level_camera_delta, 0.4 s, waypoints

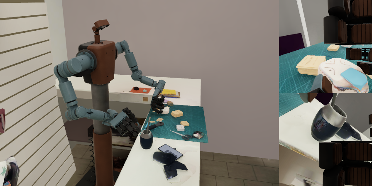R -23 738 1382, 71 70 5, 1 -8 100, 113, tips -76 -53 120, -110 -180 110, -86 -194 106, -14 -81 61, 6 -92 52. L 189 797 1838, 88 38 -28, -27 -9 -96, 48, tips -69 74 106, -87 150 116, -51 131 109, -12 82 61, 8 92 53. Camera 855, 0 34 94, 100 0 0

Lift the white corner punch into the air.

R500500500500500500502t500500500i500501500m500501500r500500501l500500500 L455432477496539467494t500500500i500500500m500500500r500500500
